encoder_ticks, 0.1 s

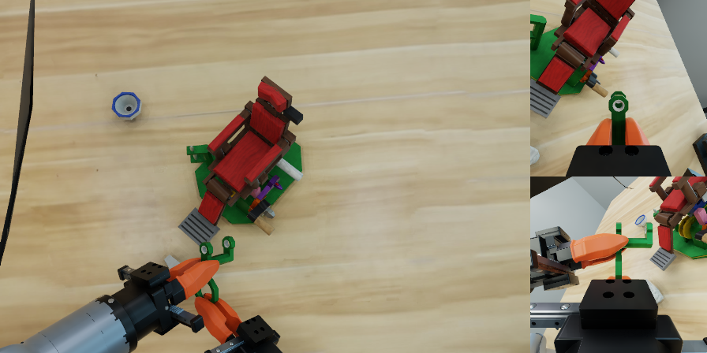R joints 92 115 -44 -43 -49 70, 167 73 162, 73 61 -32, 25 -67 -70, 7. L joints -62 82 -34 -13 7 -50, 210 69 181, 47 -67 -57, -33 -74 59, 12. Camera 138 1 756, 30 -2 -95, -8 -100 0
3095,3358,1548,1562,1491,2839,7,1344,2982,1657,1900,2127,1479,12

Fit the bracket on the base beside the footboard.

3095,3357,1549,1562,1491,2839,19,1344,2983,1656,1900,2127,1479,0
